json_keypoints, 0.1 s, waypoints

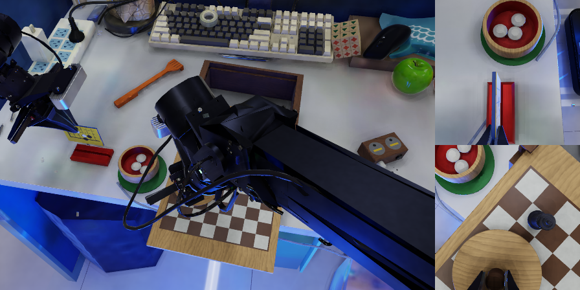R 348 40 116, 34 26 -90, 60 -80 0, 13. L 440 282 93, -3 -57 -82, -100 5 0, 3. Camera 75 -28 605, 57 8 -82, 13 -99 0
{"right": {"points": [307.5, 8.9, 224.6, 338.2, 53.4, 116.2, 358.2, 27.0, 116.1]}, "left": {"points": [443.6, 349.8, 191.5, 429.0, 282.3, 92.7, 451.5, 281.1, 92.8]}}

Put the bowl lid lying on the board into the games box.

{"right": {"points": [307.3, 8.6, 268.5, 342.2, 48.2, 160.3, 354.2, 32.2, 160.1]}, "left": {"points": [443.7, 349.8, 190.9, 429.4, 282.2, 92.2, 449.4, 281.0, 92.1]}}
